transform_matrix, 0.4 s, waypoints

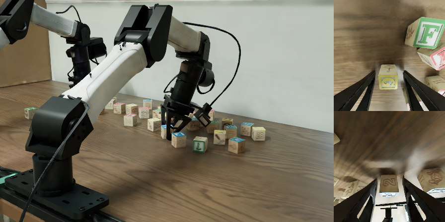R 442 -154 16, -29 22 -93, -65 -76 2, 52. L 530 267 19, 12 -2 -99, -11 -99 1, 57. Camera -368 -766 341, 77 59 -25, 61 -79 1
right matrix: 0.700 -0.655 -0.287 0.442 -0.618 -0.756 0.217 -0.154 -0.359 0.025 -0.933 0.016; gripper: 0.052
left matrix: 0.987 -0.110 0.120 0.530 -0.108 -0.994 -0.022 0.267 0.122 0.009 -0.993 0.019; gripper: 0.057

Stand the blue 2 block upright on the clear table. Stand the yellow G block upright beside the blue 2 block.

right matrix: 0.700 -0.657 -0.278 0.442 -0.622 -0.753 0.214 -0.153 -0.350 0.023 -0.936 0.018; gripper: 0.019
left matrix: 0.987 -0.095 0.132 0.531 -0.094 -0.996 -0.013 0.268 0.132 0.001 -0.991 0.022; gripper: 0.019
